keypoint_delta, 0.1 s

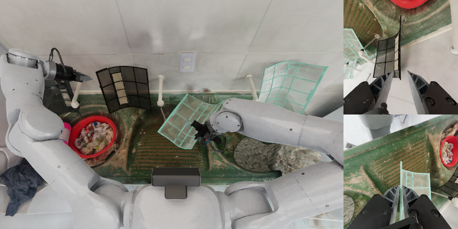R 97 711 272, -38 92 2, -80 -34 50, 4. L -416 597 557, 53 73 42, -77 22 60, 31. Camera 889, -2 87 49, 100 2 0

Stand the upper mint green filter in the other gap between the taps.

R551506505489496510494496498 L500500500496501503503499497
